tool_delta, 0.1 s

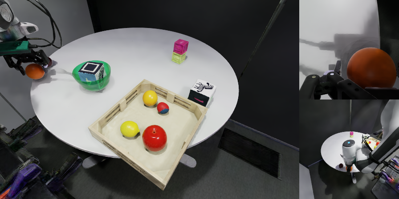R -509 436 570, 1 100 -3, -98 0 -22, 88. Camera 462, 2 72 69, 100 -2 0

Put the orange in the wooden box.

R494501503499498500496
